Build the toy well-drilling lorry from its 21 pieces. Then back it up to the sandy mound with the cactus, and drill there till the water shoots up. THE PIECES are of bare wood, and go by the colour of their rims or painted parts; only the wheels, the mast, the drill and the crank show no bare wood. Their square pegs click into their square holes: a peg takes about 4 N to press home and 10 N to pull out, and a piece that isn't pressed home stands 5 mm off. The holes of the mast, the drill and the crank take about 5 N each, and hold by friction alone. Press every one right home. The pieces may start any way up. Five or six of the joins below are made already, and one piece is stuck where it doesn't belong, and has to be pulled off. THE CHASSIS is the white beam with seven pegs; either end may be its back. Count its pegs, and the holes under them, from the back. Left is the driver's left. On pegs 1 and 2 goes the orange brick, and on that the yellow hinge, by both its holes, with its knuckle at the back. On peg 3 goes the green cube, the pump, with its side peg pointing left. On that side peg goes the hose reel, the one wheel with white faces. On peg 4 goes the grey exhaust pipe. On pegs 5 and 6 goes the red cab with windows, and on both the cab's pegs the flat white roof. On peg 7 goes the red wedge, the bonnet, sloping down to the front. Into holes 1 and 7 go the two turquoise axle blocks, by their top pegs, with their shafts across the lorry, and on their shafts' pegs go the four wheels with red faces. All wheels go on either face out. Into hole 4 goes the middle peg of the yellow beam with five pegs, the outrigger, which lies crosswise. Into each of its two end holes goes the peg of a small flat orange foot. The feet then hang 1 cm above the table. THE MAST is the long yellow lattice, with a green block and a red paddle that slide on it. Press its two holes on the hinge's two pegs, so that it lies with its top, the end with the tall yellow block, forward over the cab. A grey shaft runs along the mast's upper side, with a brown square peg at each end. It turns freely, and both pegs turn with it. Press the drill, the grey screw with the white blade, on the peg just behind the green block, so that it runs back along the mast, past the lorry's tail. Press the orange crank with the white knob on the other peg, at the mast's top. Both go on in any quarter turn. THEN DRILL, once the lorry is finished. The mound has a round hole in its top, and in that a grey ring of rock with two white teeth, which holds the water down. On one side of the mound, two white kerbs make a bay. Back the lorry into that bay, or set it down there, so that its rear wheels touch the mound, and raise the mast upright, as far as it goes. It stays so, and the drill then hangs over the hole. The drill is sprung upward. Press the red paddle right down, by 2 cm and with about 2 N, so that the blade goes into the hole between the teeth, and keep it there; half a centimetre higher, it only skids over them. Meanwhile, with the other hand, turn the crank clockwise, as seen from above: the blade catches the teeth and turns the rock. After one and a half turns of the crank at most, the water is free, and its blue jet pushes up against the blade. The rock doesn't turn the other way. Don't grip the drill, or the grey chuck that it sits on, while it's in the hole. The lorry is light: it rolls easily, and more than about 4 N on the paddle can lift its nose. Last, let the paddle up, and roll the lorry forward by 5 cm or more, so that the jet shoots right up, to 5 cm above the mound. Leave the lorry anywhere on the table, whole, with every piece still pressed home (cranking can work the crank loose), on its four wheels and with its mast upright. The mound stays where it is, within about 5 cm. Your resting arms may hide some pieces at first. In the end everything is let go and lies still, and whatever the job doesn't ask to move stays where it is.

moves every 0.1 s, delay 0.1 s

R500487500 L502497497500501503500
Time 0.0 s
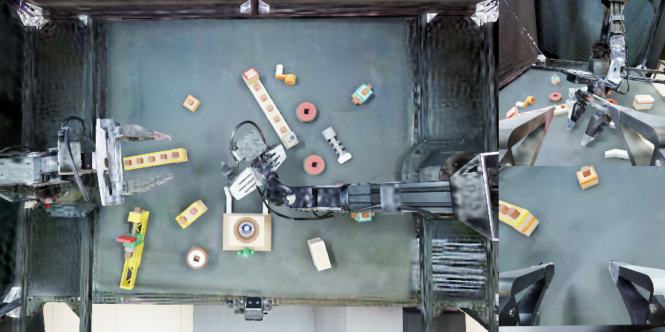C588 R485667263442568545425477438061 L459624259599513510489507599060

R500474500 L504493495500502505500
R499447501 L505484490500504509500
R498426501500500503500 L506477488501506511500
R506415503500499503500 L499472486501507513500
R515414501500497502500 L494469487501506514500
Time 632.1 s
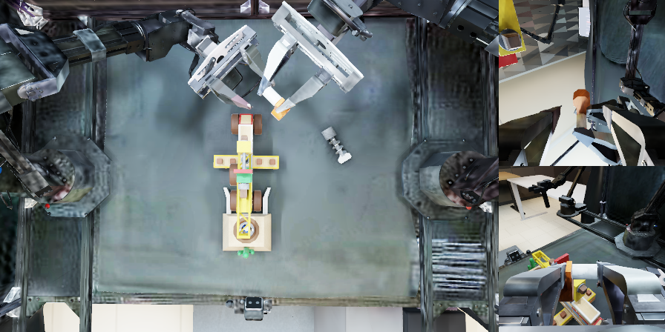C588 R503604279431528433570501429031 L502616284568477430429502430046

L504489491
L500491495
L499490498
L499490498
L498490498
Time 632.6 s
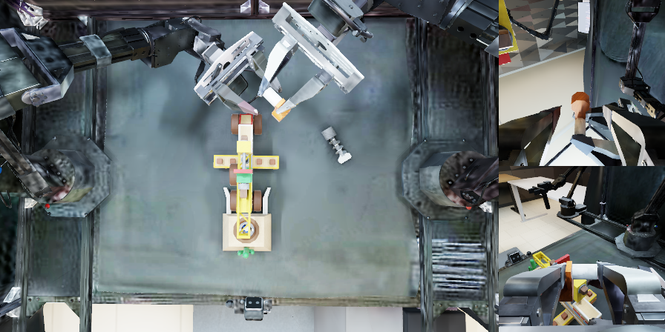C588 R504604279431527433570500429031 L504615281568475431429500430046

L498490498
L498490499
L499490498
L498490498
L498490498
L498489499
L499490498
L498489498
L501486494
L504483491
L506481487498501497500
L507478484499501497500
L507476483499501497500
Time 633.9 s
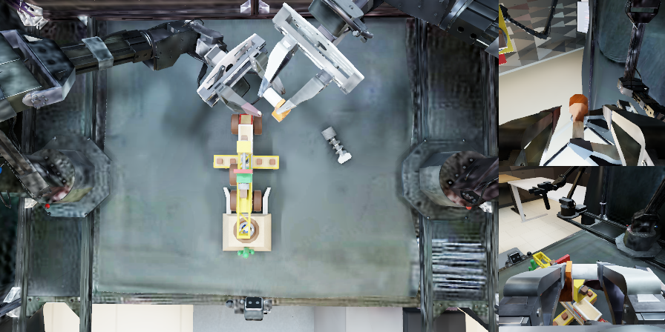C588 R504604279431527433570500429031 L506615280568475432429498430046

L507474484499501496500
L503475488499501496500
L500476492500501496500
L498478496501501496486
L498481496501501496486
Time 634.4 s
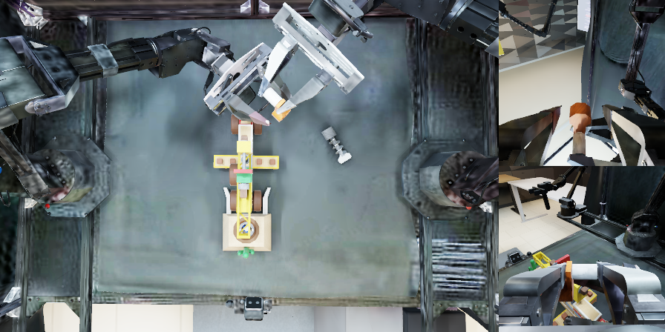C588 R504604279431527433570500429031 L509614276568474432429496430043

L498480496501501495460
L497480496501501495467
L497480497501501496481
R499503499 L498478498501500495500
R498504498 L498479497500500495500
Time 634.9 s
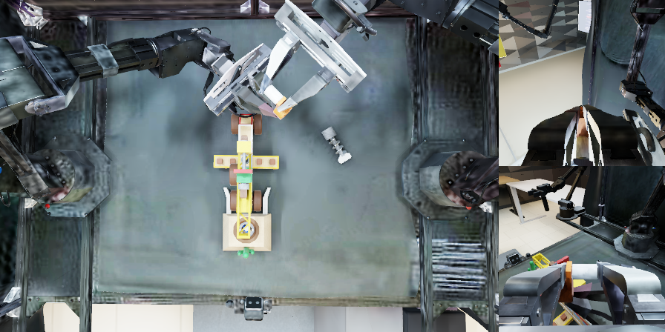C588 R504603279430526433569500428031 L509614276568474431428497430000

R499503498 L498478498500500495500
R499503499 L498478498500500495500
R498503499 L498478498501500495500
R498503499 L498478498500500495500
R498503499 L498479498500500495500
R499504499 L498479498500500495500
R498504498 L498478498500500495500
R498503498 L498478497500500495500
R498502498 L498478497500500495500
R498503499 L498479498500500495500
R498503498 L498478498500500495500
R499504498 L498478498500500495500
R499503499 L498478498500500495500
R498502498 L498478498500500495500
R499502499 L498478498500500495500
R498503498 L498479498500500496500
R498503498 L498478498500500495500
R499502499 L498478498500500495500
R498503498 L500500500500500500500
R498503498 L500500500
R498502499 L500497501
R499502498 L499491499
R499502499 L498490500
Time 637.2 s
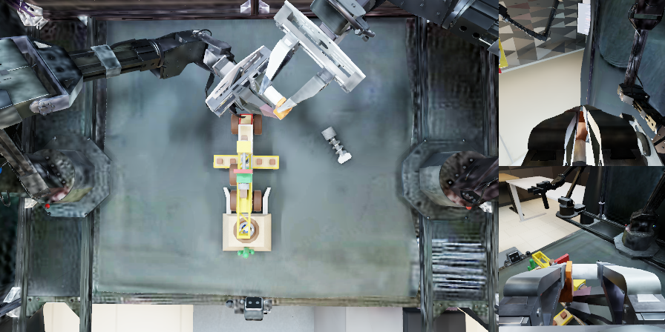C588 R504604279431527433569500428031 L509617276569476432429495430000

L498490499
R499501499 L499489499500500498540
R499501499 L498489499500500497540
L498489500500500498536
R498500498 L498489499500500498517
L498489499500500498505
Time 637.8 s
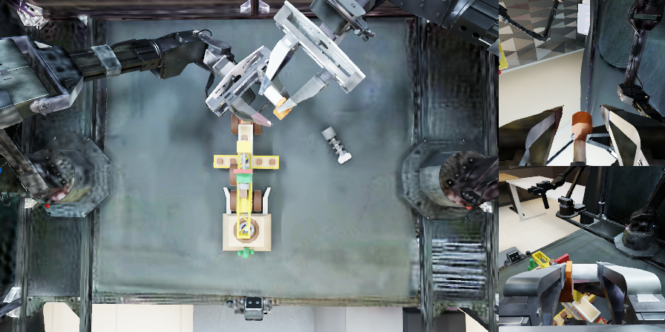C588 R504604279431527433569500428031 L509617276569476432429495430043

L498490499
L498489499
L498488499
L498489499
L498488499
L478489519502500495500
L459490537504501494500
L456486511506508497500
L463484473507514501500
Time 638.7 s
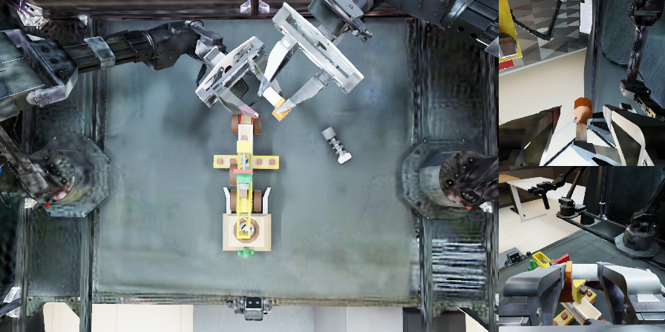C588 R504604279431527433570500428031 L502617282567476430428499431046

L471480433509522503500
L472480418510526505500
L468483419511525505500
L464484423511524505500
L459486428512523505500
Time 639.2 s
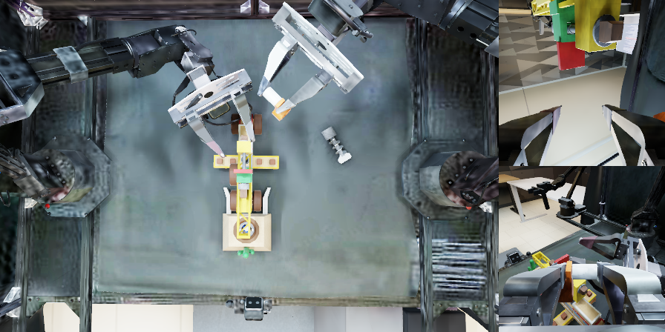C588 R504604279431527433570500428031 L489613258544491411410501456046

L455488430512524505500
L449491433513524504500
L444495437513523505500
L439497442514523505500
L436499447515524504500
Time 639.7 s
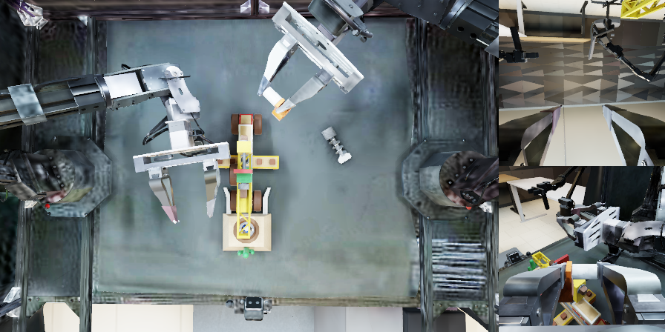C588 R503604279431527433570500428031 L469611229511511401401498489046

L431503454516524504500
L428506459517524504500
L425509468518523503500
L423512474519523502500
L423516485521523497500
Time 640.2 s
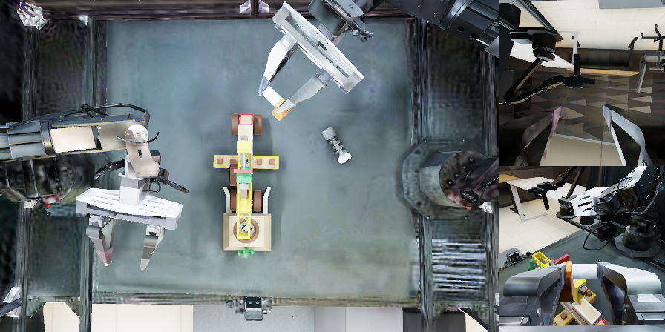C588 R503604279431527433570500428031 L440614212477536410403492522046

L425520494523523492500
L444522506522520482500
L462522513520518475500
L484518519516515470500
L497515522514514467500
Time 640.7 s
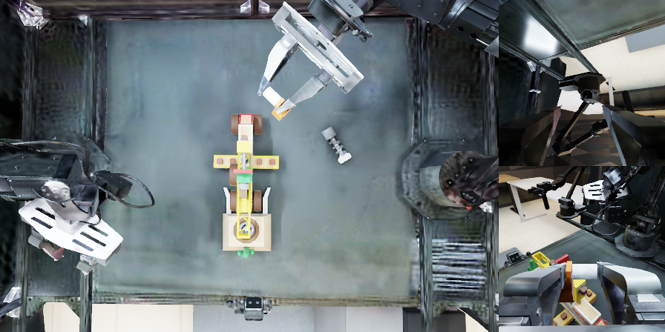C588 R503604279431527433570500428031 L416622212466569436413503549046

L509510523512513466500
L515506524512513466500
L519501525512513466500
L520498526513513466500
L522493527515513467500
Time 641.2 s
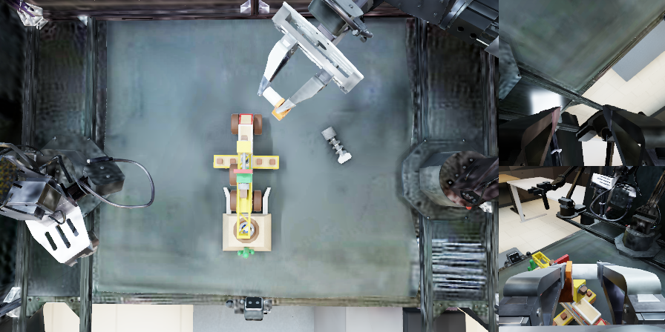C588 R503604279431527433570500428031 L420624222498589454436534569046

L523490528516513467500
L523484529518513468500
L522481529519512468500
L521475530520512469500
L521471530521512469500
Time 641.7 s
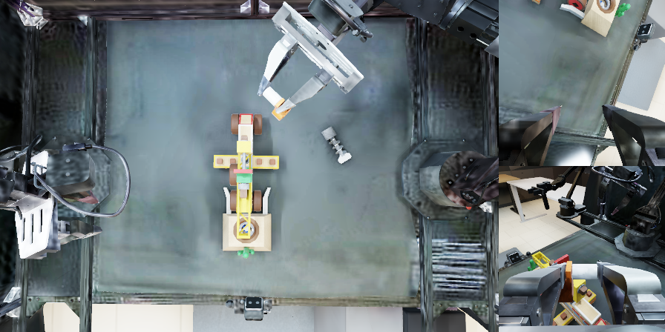C588 R503604279431527433570500428031 L429619234535589472472538588046

L518467529523511470500
L517464529524509471500
L513464526523508474500
L510466521521508477500
L508472517517506483500
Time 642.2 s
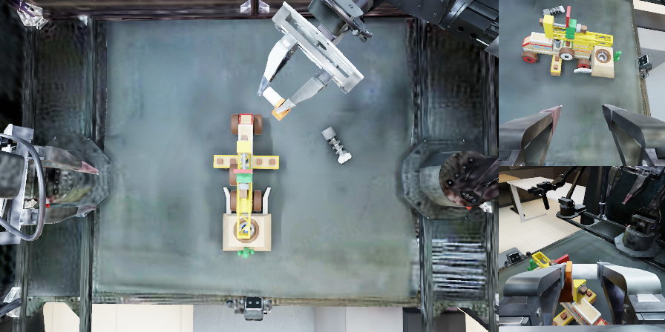C588 R503604279431527433570500428031 L434606246568573491499513599046

L506477513513504487500
L505485507507502492500
L504491505504500496500
L504495503
L504496501
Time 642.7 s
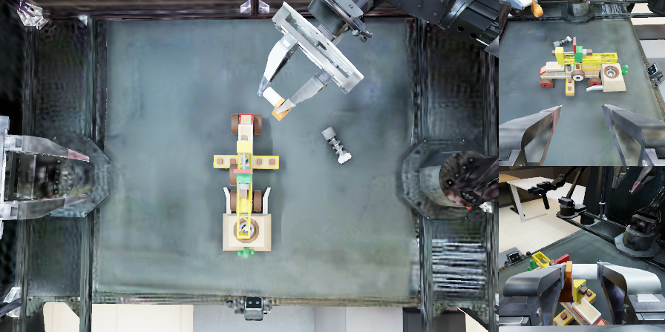C588 R503604279431527433570500428031 L435600249577564497505499600046

L504496500
L504496499
L504496500
L504496500
L504496500
L504496500
L504496500
L504496500
L504496500
L504499500500500499500
L505503500499500498500
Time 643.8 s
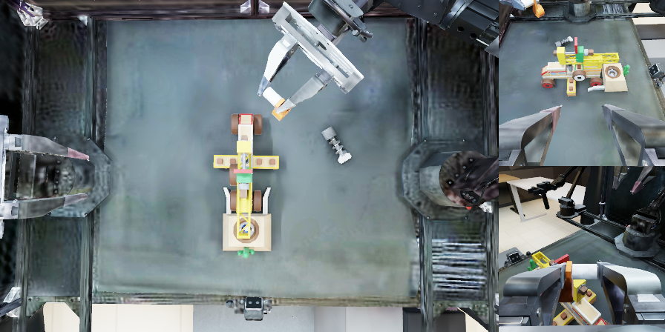C588 R503604279431527433570500428031 L435600250577564497505498600046

L506506501
L505507502
L504504502
L504502500
L504502500
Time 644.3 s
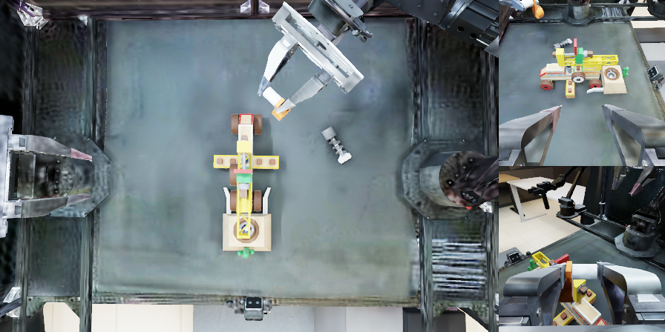C588 R503604279431527433570500428031 L436601250578562497505500600046

L504502500
L504502501
L504502501
L504503500
L504502501
L504502501
L503501500
L504502500
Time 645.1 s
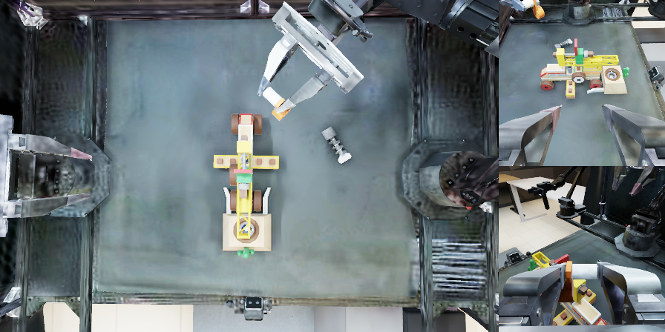C588 R503604279431527433570500428031 L436601250579562497504500600046

L504502500
L503503500
R487501499 L505511501501501506500
R473501497 L508518501503503512500
R459500492501500500490 L513535504503507523500
R452498488502500501490 L517545506502510530500
R458499489 L519548508496513532500
R466499490 L518548507492515532500
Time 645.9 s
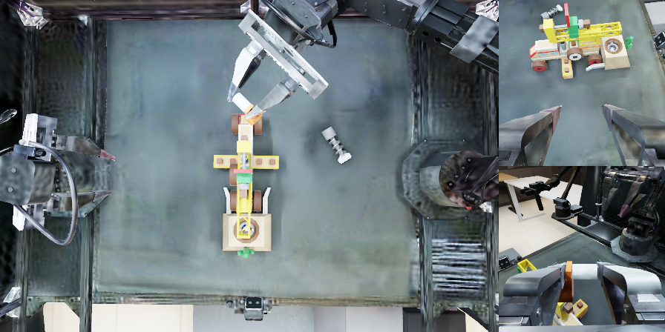C588 R490605276431527433570500428031 L439614251557581492516498599046

R481497495 L516546508485516529500
R491497499 L514543508480517526500
R498497501 L514537510474516519500
R500497502 L514533510470515514500
R500497502 L515528513466512507500
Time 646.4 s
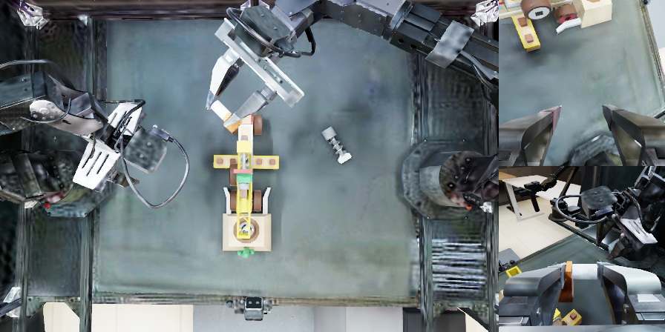C588 R483605274431528433570501429031 L443634254514590459537534586046

R500497502 L516525516463510502500
R500497502 L518516514463506493500
R500496502 L521508511464504487500
R499498501 L525496506468501479500
R499497501 L529487502471499475500
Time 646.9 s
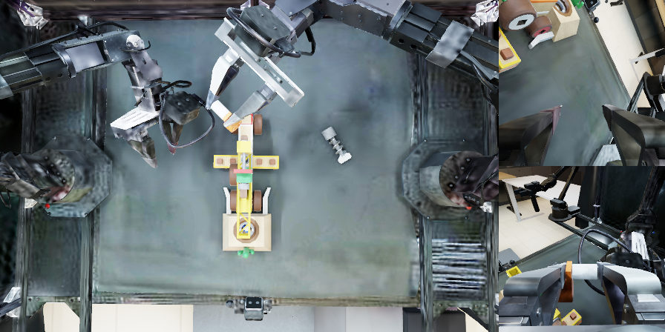C588 R483605274431528433570501429031 L450643259509555417551569552046

R500497502 L531480501474496471500
R500499502 L532475501476494469500
R500499502 L532472505479491467500
R500498501 L532469508481488466500
R500498501 L530469513483486467500
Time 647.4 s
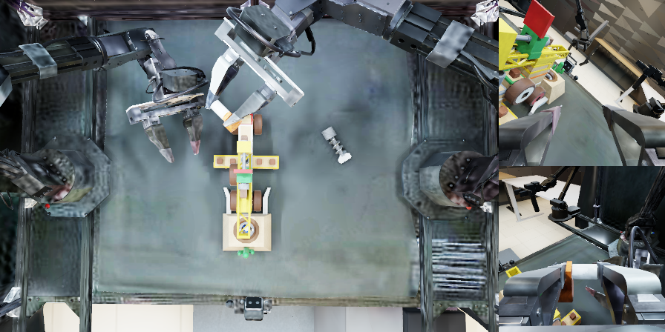C588 R483605274431528433570501429031 L463635259531513406577555532046

R500499502 L528469516485484467500
R500499501 L525470521487481467500
R500499502 L523472524489479468500
R500499502 L520475528490478471500
R500499501 L517477530491477472500
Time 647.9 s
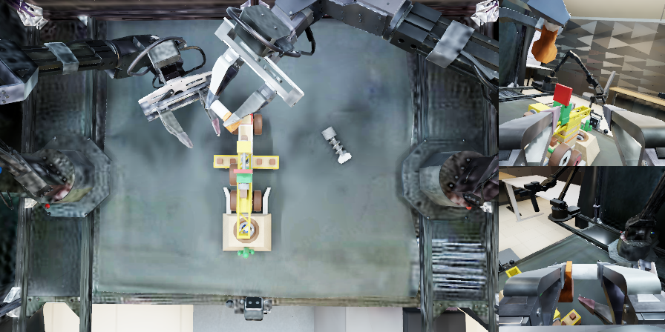C588 R483605274431528433570501429031 L475623267551475418586521547046

L513481528493478476500
R500498501 L510483526494480479500
R500498501 L510484512496487487500
L511485499498493493500
R500499502 L508490493499498497500
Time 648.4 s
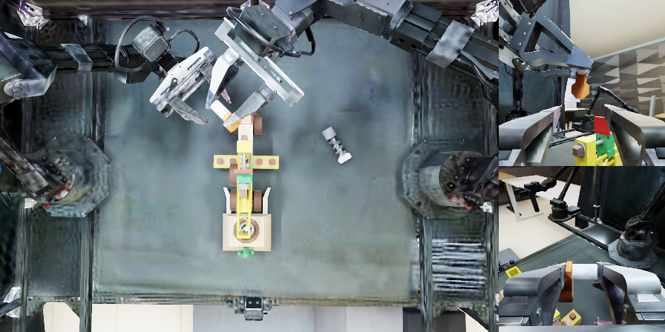C588 R483605274431528433570501429031 L482617278561452437572501569046

R500499502 L504492493
R500498501 L500493495
R500499502 L499493497
R500499501 L498494497
R500498500 L498494496
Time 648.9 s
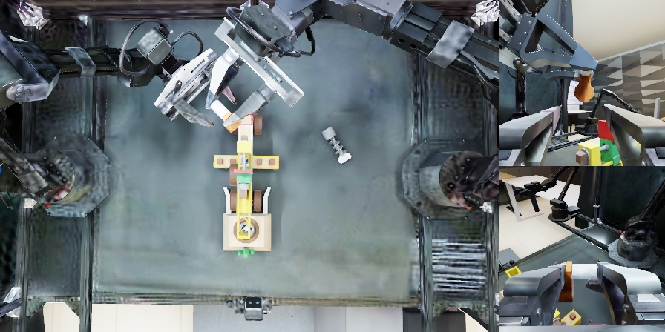C588 R483605274431528433570501428031 L484616277561451438571501570046

L498494496
L498493496
R500498500 L498494497
L498494497
R500497501 L498493496
R500499500 L498494496
L498494496
L498494496
L498493496
L498494497
L498494496
L498494496
L501491493
L503488490502500498500
L505486487502500497500
L505485486502501497500
L505486487502501497500
L505485487502501497500
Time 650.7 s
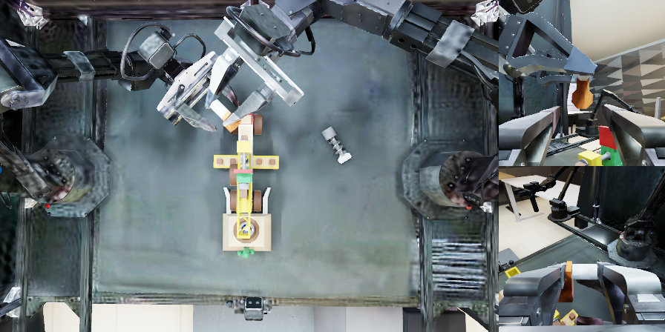C588 R483604274431528433570501428031 L486613274561451438571499570046

L504487491
L502490494
L500492497
L499492498
L499491497
L499492498
L499492498
L499492498
L499492498
L499492497
L500493498
L499493498
L499492498
L499492497
L499492498
L500492499
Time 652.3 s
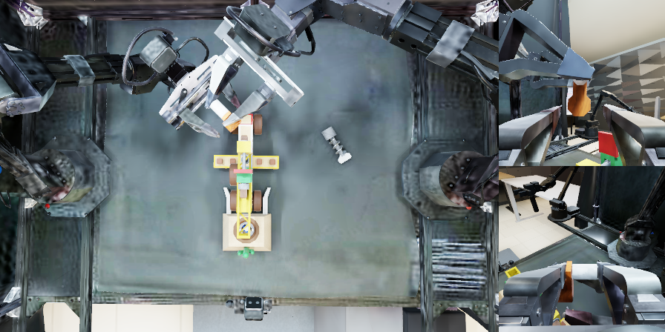C588 R483604274431528433570501428031 L487612271560450437571498570046

L501493499
L501495500
L501496500
L500497500501500499486
L500499501501500499486
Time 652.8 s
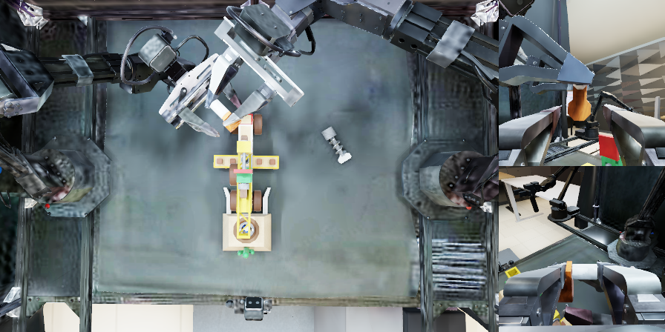C588 R483604274431528433570501428031 L487610271559450437571497570043

L500499500501500499460
L500499501501500499467
R501501502 L500499500500500499476
L500499499500500499476
L500500499501501500476
R501501502
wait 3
R500500501500500500515
R500500501500500500515
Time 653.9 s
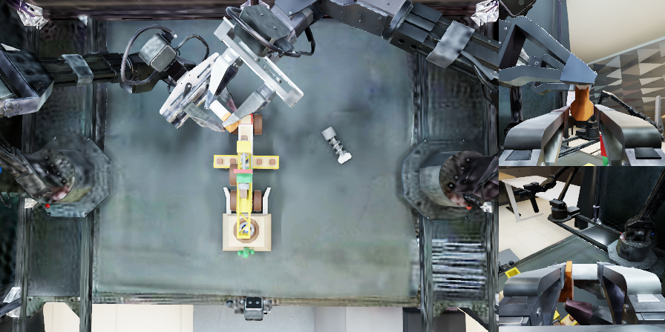C588 R483604274431527433570501428032 L487610271559450437571496570025

R500501501500500500513
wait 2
R498500498
R498500498
R498500498
R499501498
R506498506
R513495514
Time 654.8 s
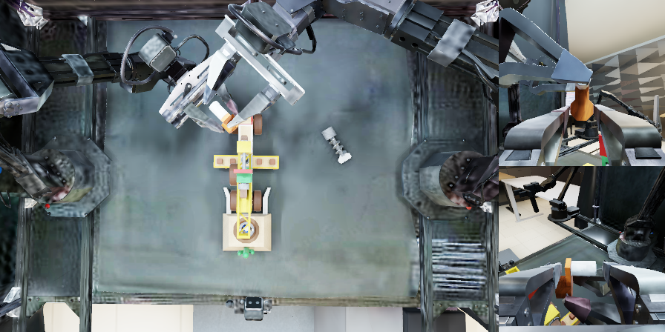C588 R484604275431527433570501428045 L487610271559451436572496569025

R523490522
R529485525
R527483518
R522487513
R513491501502501493505 L501502501497504505490
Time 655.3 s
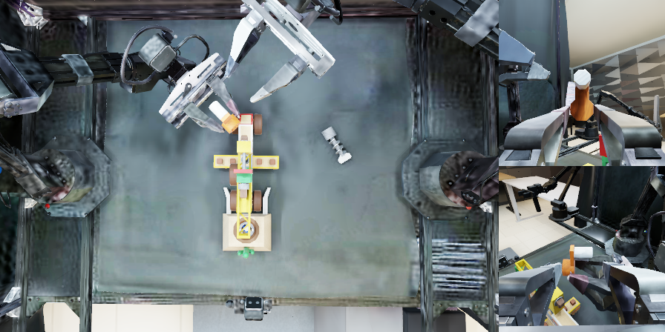C588 R494599284430527434569502428045 L487610271559451436572496569025

R507496492504502486505 L503504502495509510490
R505492488508506479500 L505508503492515518490
R504489487512510475500 L507513506490519524490
R505481492514517475500 L507516508490520528490
R506476498516522477500 L506518510491520530490
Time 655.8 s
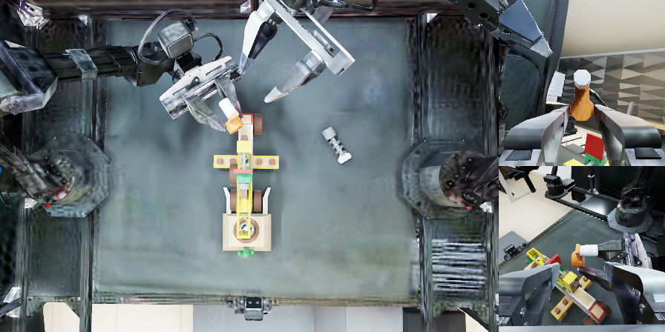C588 R498595283435552444560488421049 L489611271555456429583521552025

R507468506515527482500 L506518511491518531490
R508462510515530487500 L505518511492517532490
R510455515514533494500 L505519512492515533490
R512450516513534499500 L505519513493514533490
R512450516510536503500 L505519516494512534490
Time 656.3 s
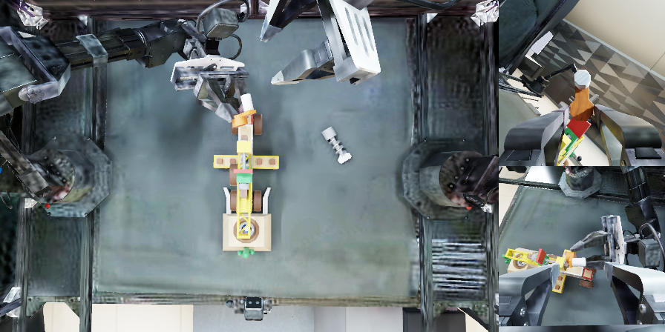C588 R503580286435575486515495401049 L491618275551472419571567522025

R512452515508536505500 L504519516494511535490
R508463512504536505500 L504519517494508535490
R505472510501536505500 L503518518495507534490
R496494506498535503500 L503517518496504530490
R490510503495535501500 L503515517497503527490
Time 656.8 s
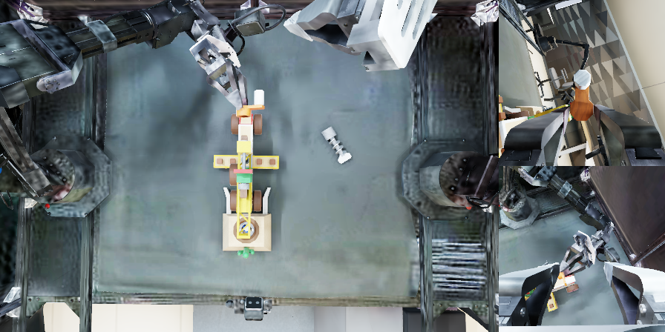C588 R509563292436572528458497409049 L493625280547491412526596504025

R479537495494532495500 L502513514498501521490
R471558490493529490500 L502510512499500516490
R470569483496527487500 L501506509500499509490
R472573479498525486500 L501504506500499503490
R476575474503525487500 L501502504
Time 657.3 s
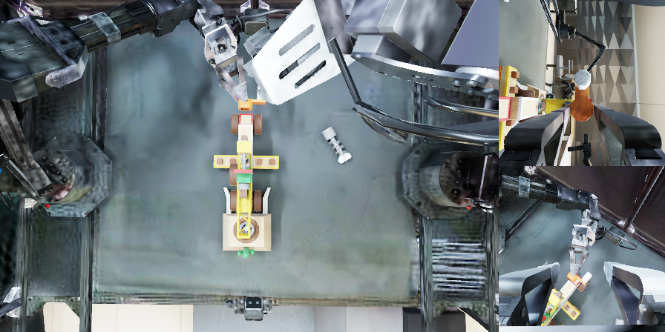C588 R502579288460580546419493442049 L493628284546501411499600501025

R479575471507525488500 L501501503
R483573466512525491500 L501502503
R486571462516525493500 L500501504
R489565458522523498500 L500501504
R492561456526521501500 L500501504
